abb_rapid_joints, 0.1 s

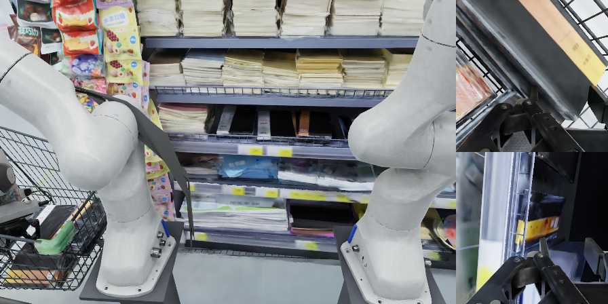R joints -5 -2 -17 -167 142 133 -82, 420 -384 108, 86 15 -49, 49 9 87, 44. L joints 91 46 -11 -124 52 144 -11, 44 737 -130, -38 -15 -91, -65 75 14, 57. Camera -525 -3 700, 80 9 -59, 8 -100 -5
T_ROB_R: MoveAbsJ [-5.3,-2.2,-17.3,-167.1,141.9,133.2,-81.6], vmax, fine, tool0;
T_ROB_R: g_MoveTo 44.1;
T_ROB_L: MoveAbsJ [90.5,45.5,-10.6,-124.3,51.9,144.5,-10.9], vmax, fine, tool0;
T_ROB_L: g_MoveTo 56.7;

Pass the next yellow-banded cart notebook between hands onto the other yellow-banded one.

T_ROB_R: g_MoveTo 44.4;
T_ROB_L: MoveAbsJ [89.9,49.6,-12.4,-114.7,41.2,128.0,-9.8], vmax, fine, tool0;
T_ROB_L: g_MoveTo 51.4;
